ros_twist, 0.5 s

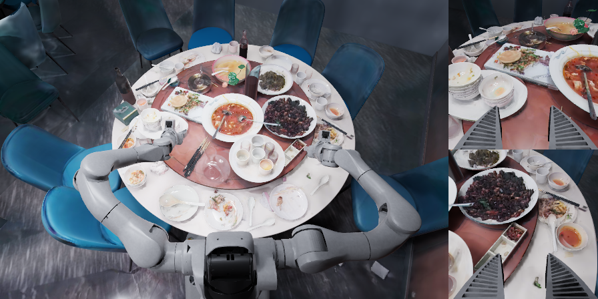R 561 -447 273, 58 -13 -80, -21 -98 0, 67. L 702 247 262, 75 -5 -66, -7 -100 0, 75. Camera -164 17 1430, 54 -1 -84, -3 -100 0

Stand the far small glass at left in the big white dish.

right_twist: {linear: {x: 0.000, y: 0.000, z: 0.000}, angular: {x: 0.00, y: 0.00, z: 0.00}}
right_gripper: {position: 0.067}
left_twist: {linear: {x: 0.053, y: 0.245, z: -0.126}, angular: {x: 0.01, y: -0.03, z: 0.11}}
left_gripper: {position: 0.075}
